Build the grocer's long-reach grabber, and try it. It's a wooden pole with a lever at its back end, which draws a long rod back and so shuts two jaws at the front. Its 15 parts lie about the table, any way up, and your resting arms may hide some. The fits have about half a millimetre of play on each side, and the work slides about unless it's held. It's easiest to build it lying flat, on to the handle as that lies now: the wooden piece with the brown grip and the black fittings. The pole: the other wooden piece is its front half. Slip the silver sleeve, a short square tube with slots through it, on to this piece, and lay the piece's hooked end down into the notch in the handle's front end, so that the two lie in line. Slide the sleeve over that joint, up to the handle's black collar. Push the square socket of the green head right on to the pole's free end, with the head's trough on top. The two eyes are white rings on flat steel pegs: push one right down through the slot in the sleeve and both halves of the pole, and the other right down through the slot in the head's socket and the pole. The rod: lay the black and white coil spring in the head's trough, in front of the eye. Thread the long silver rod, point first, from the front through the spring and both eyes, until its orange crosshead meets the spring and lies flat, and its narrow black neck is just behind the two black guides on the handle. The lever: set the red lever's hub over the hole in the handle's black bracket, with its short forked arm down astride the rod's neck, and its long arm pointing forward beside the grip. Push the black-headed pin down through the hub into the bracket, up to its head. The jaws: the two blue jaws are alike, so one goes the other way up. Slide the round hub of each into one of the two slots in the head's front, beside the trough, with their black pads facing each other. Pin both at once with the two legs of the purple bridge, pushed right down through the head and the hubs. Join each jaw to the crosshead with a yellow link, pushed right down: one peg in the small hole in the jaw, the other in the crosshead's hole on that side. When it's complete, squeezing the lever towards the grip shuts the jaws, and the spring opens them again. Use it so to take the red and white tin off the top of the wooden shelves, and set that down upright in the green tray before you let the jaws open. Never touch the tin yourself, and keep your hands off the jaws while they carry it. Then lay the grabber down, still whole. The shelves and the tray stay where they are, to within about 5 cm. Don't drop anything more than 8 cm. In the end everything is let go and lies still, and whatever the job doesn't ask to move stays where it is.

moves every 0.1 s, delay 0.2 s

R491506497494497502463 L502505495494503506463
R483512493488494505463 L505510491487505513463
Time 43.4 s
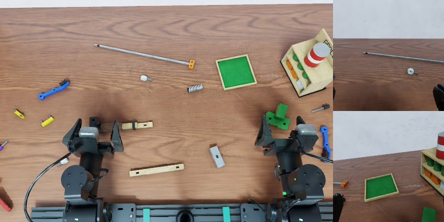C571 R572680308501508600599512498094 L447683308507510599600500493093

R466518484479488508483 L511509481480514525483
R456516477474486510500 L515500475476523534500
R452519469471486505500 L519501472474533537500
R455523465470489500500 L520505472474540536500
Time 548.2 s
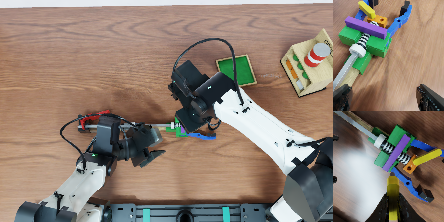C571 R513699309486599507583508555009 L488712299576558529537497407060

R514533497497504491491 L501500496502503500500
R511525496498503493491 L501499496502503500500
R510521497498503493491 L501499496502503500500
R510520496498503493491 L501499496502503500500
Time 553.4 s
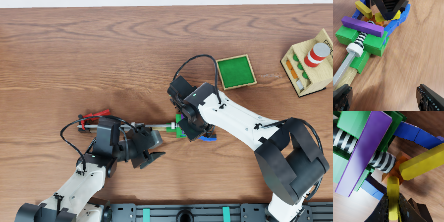C571 R518717307502600499583499556010 L488712298577557528535498406060

R500502501
R500502501
hold
hold
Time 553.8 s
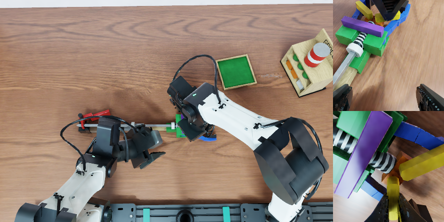C571 R518717307502600499583499556010 L488712298577557528535498406060

hold
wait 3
R500501501500500500520
R500501501500500500520
R500499501500500500511
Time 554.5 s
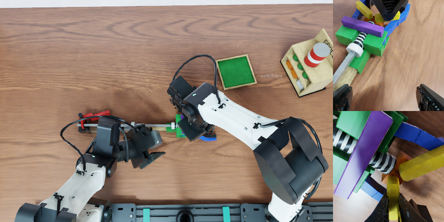C571 R518718307503600498583499556017 L488712298577557528535498406060

R499497501
R499497501
R499497502
R497489503502500502500 L490494504500502504534
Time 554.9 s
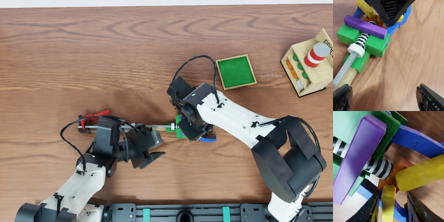C571 R518719307503600498582498557028 L488712298577557528535498406060

R495480505504500504500 L479489508499504507534
R494470507505500504500 L461471523503508511515
R493460507506501505500 L448455537509514514500
R489452509507497506500 L438451543513519517500
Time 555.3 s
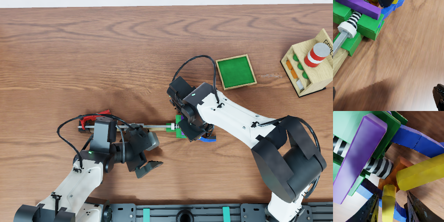C571 R519718306504600497582498557028 L481713295572567518536485408093

R486448510507494507500 L434453544515523520500
R473458511507481510526 L429459541514525524500
R462470511507469512526 L425463538512524526500
R452482510507456513512 L422465534509523527500
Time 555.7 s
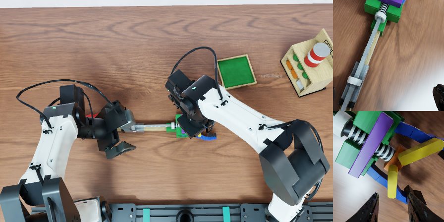C571 R516708309502600500579499561042 L462697307564576507524488404093

R447492509506449513500 L421467531505522527500
R445502508506446512500 L433474524504518524500
R446504506506445511500 L445481518502515520500
R456507503505455510500 L465488508501510514500
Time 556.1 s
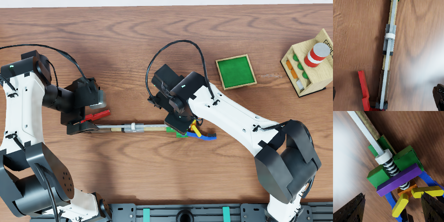C571 R502707313491600505544500590054 L440686318546589500507497400093

R466510500503465508500 L479493504501506509500
R479514497500479505500 L488496500500503505500
R484516497499488503500 L491495500500501504500
R487510497499494503500 L492495501501500503500
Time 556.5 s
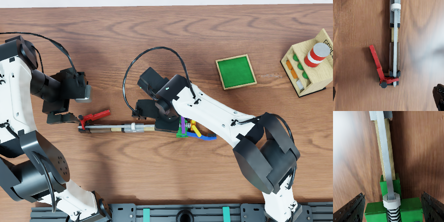C571 R492714314486599502507499600054 L433684320538592497499497400093

R490506497499496503500 L492495501
R491499497500498504500 L493495501
R493496497499498504500 L493495501
R494496495499499503500 L493495501
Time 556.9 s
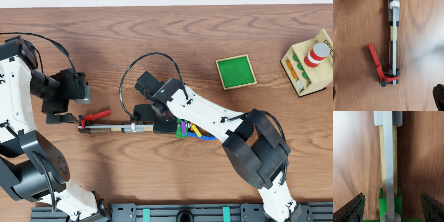C571 R490718314486599502502499600054 L433684320538593497498497400093

R495496495499499503500 L493495501
R495496495499499503500 L493495501
R495496495499499503500 L495495502
R495496495499499503500 L497496501
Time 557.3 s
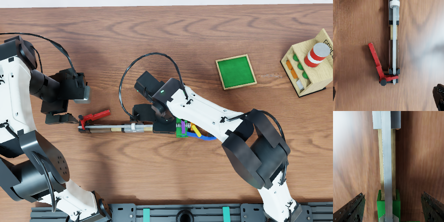C571 R490718315485599502502498600054 L432684320537593497498498400093

R495496495498499503500 L499498500
R496496495498500503500
R496496495
R497497496
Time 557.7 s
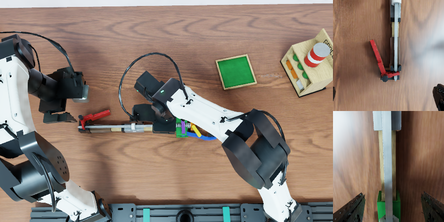C571 R489718314484599501501499600054 L431683320536593498499498400093

R497497496
R497497496
R497497496
R497497496
R497497496
R498497497
R499496498
R499496500
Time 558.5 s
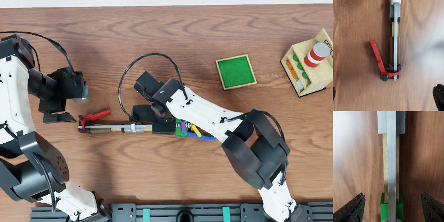C571 R489719313483599500501500600054 L431683320536593498498498400093

R500496500
R500496500
R500496500
R499495501
R499495501
R499496501
R499500501502500501500
R498504501503500501500
R499508500
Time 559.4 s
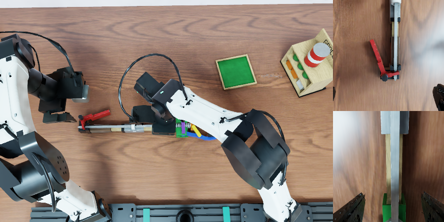C571 R488719313483598500501500600054 L431683320536593498498498400093

R500509501503500499500
R501509502503501499500
R502510502502501498500
R503508502502501498500
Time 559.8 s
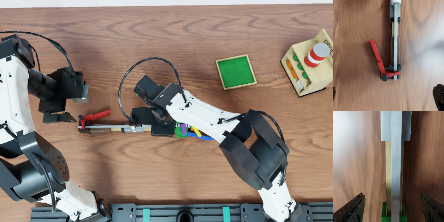C571 R487722313481598502500498600054 L431683320536593498498498400093

R503509503502502498500
R504512502501502497500
R504512502501502497500
R504511502501501497500
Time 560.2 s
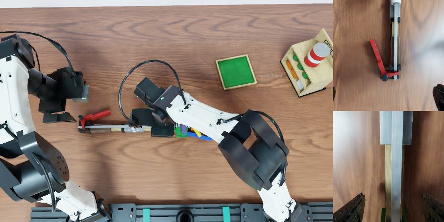C571 R486723313480598503500497600054 L431683320536593498498498400093

R505511501500501496500
R504510501500501497500
R504508502500501497500
R504507502501501497500
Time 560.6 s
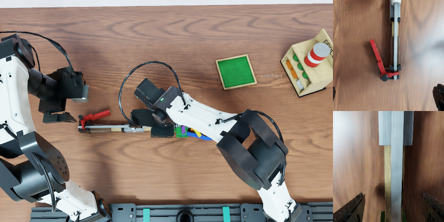C571 R486724313480598503500497600054 L431683320536593498498498400093

R504507502501501497500
R504507501501501497500
R504507501500501497500
R504507501500501497500
R504506502500501497500
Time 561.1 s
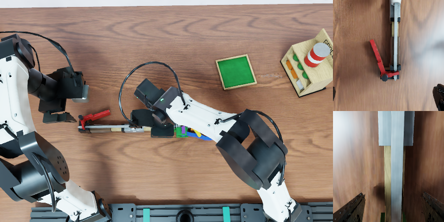C571 R486725313480598503499497600054 L431683320536593498498498400093

R504506502500501497500
R504506502500501497500
R504506502501502497500
R504506502501501497500
R503504502
R503504502
R503504501
R503504501
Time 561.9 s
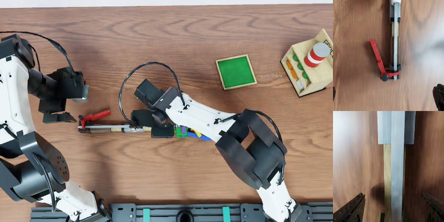C571 R487725313481598504500496600054 L431683320536593498498498400093

R503504501
R503504501
R503504501
R502504501
R502502501
R501501500
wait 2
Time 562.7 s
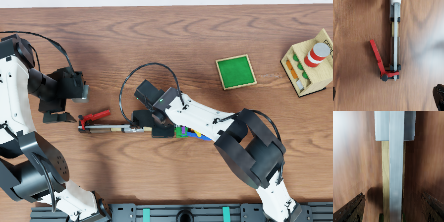C571 R487726314482598504500496600054 L431683320536593498498498400093

R500500500500501500460
R500500500499501500460
R500500500499501500467
R500500500500500500484
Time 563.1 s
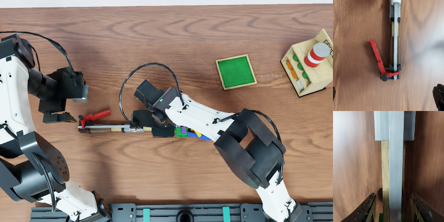C571 R487726314482598504500496600016 L431683320536593498498498400093

R500500500500500500485
R500500500500500500485
R500500500500500500485
R497488503501500502490
R493477506503500504490
R492465507504500505490
R490454509505500506490
R490441509505500506490
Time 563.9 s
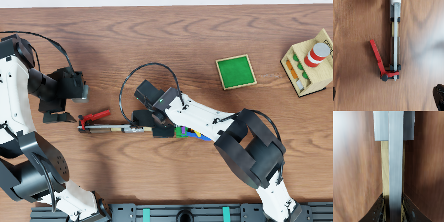C571 R488726313483599504500497600015 L431683320536593498498498400093

R489430511507500508490
R502426513506501507490 L506498501
R516428514505501505490 L513496501500499500500
R536434517503500503490 L535489504500496500500
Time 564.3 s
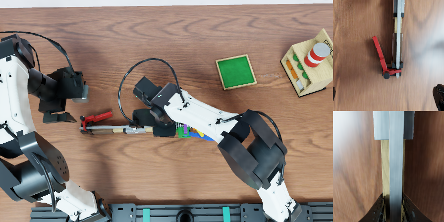C571 R491719311489599499501501600015 L431683320536593498499498400093

R552440524503500501490 L555482506500493500500
R561443534504495503490 L572474507501490499500
R562447539506490506490 L577469507502486499500
R561452545509483510490 L578470508502483498500
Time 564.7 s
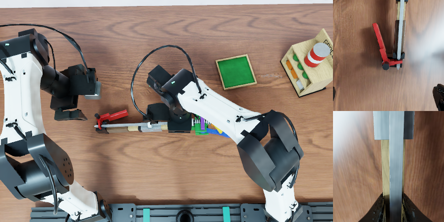C571 R509709312499600491504509600015 L445680321534594495500495400093

R561454547511478513490 L579472509502482497500
R562456548512474515490 L578483508502481497500
R562457547512471516490 L578492507501481496500
R554461543511472516490 L576499504500481497500
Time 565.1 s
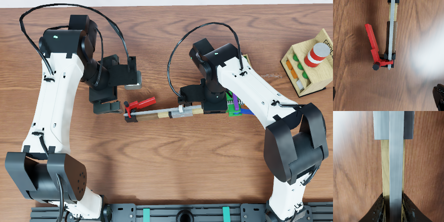C571 R534705325497599490493509599015 L471674325533594501509498400093

R547469539510475515490 L574505503498481498500
R533482529506481512490 L570510506498482499500
R524492520503486509490 L566514509498482500500
R512491513503490508490 L552513511499485501500
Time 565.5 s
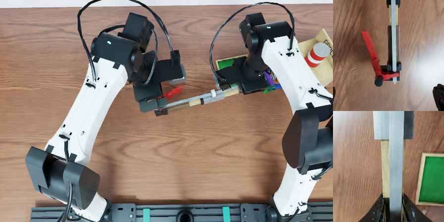C571 R554699336490599494474503596015 L497675326536593507521499402093

R505486512504494508490 L539510513500488501500
R500481511505496508490 L524505512501492501500
R498481510506498507490 L515502509502494500500
R497482508505499507490 L510499505503497500500
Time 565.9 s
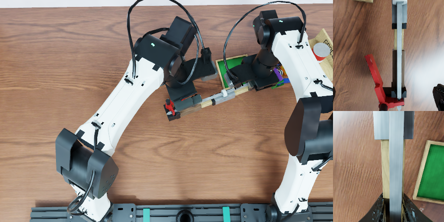C571 R558701338490599491467505594015 L511680329533594509532498405093

R497483507505500507490 L507498503503498500500
R497483507505500507490 L507498502
R497483507505500506490 L506498502
R497483507505500506490 L507498502
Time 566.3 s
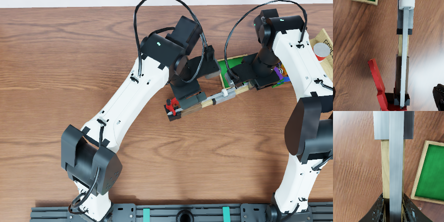C571 R558701338489599491466505594015 L511681330532594510534498406093

R497483507505500506490 L507498502
R498483507505500506490 L507498502
R497483507505500506490 L507498501
R498484506505500506490 L507499501
R498485506504500505490 L505499501
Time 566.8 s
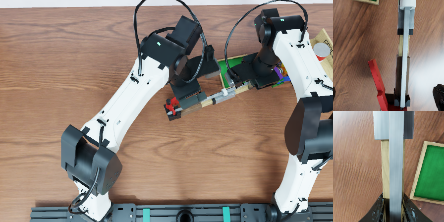C571 R558701338488599491466504594015 L512680330532594511535499406093

R498485506504500505490 L504499501
R498485506504501504490 L504499501
R498486505504501504490 L504499501
R499486505504501504490 L504499501
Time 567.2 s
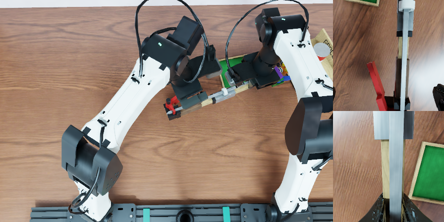C571 R558700339488599492465503594015 L512680330532594511535499406093

R499486505504501504490 L504499501
R499486505504501504490 L504499501
R499486505504501504490 L503499501
R499486504504501504490 L503500501
R498487504503500504490 L503500500
R498489502503500503490 L503500500
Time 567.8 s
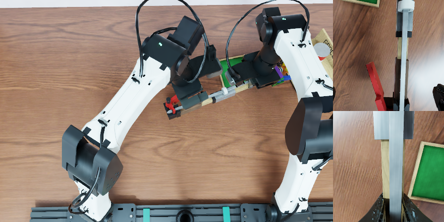C571 R558699339486599492466502594016 L512680330532594511535499406093

R498490502503500502490 L502500500
R498491502503500502490 L502500500
R499491502503500502490
R499492502503500502490
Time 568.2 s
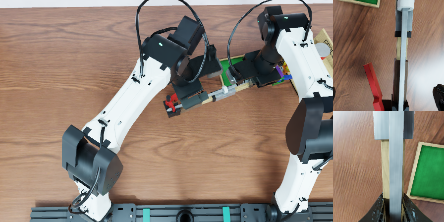C571 R557699339485599493466502594016 L513680330532594512535500406093

R499492502503500502490 L502500500
R500492503503500502490 L504502501
R502491503503500502490 L506503502
R505491505503499503490 L511507504500501500500
R508491506503499503490 L515509506
R511492507502499503490 L517510507
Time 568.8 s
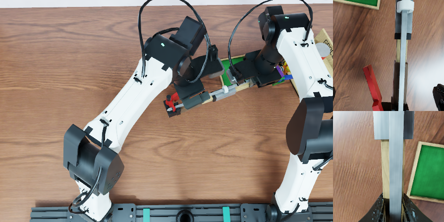C571 R558699339485599493466502594016 L515681331533594512534500406093

R512494507501499503490 L517510507
R513497508501499503490 L516510507500500499500
R513501508 L516510507
R514501507 L516510507
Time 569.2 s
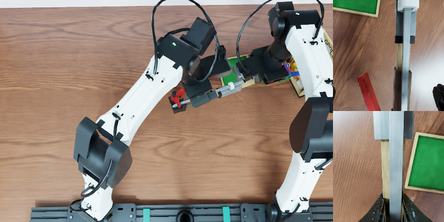C571 R563696342483598495467499594016 L520685333533594512533500406093

R514501507 L515511506500501500500
R514500507 L512512505
R513500507 L508512503
R509500505 L504509502
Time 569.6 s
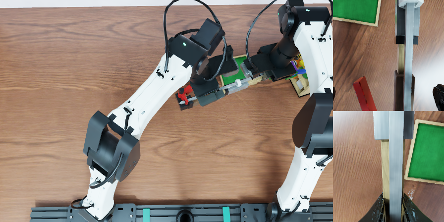C571 R568696344483598495467499594016 L525689335533594511532500405093

R505500504 L502509501
R503500502 L501511500
R502501502 L500515498
R502501502 L499516497497500502500
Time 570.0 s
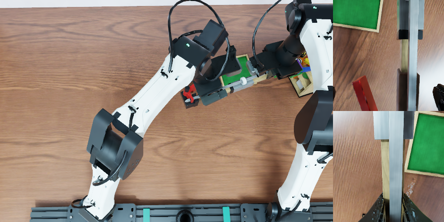C571 R571696345483598495466499594016 L527690337535593513532501405093

R502501502 L498518495497499502500
L498519495496499502500
L497518494496500503500
L496515494496500503500
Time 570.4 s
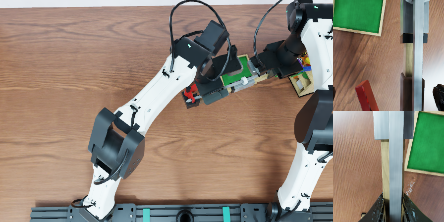C571 R572696345482598495466499594016 L529692338535592514532502405093

L496513494497500503500
L496511494497500502500
L496511494497500502500
L496511494497500502500
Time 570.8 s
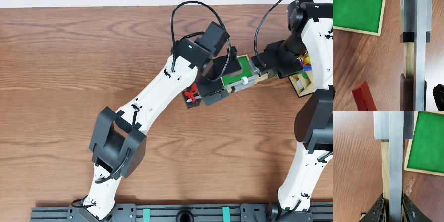C571 R572697345482598495466499594016 L529693338535593514532502405093

L495511494497500502500
L496511494497500502500
L496508495
L497506496
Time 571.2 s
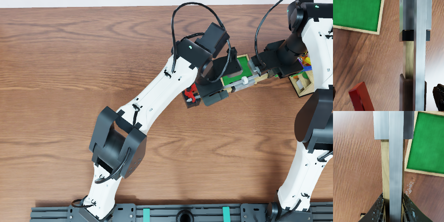C571 R571696345481598495466498594016 L528694337534593513532501405093

L497506496
L497506496
L497506496
L497506496
L497506496
L497506496
L498504497
L499501498
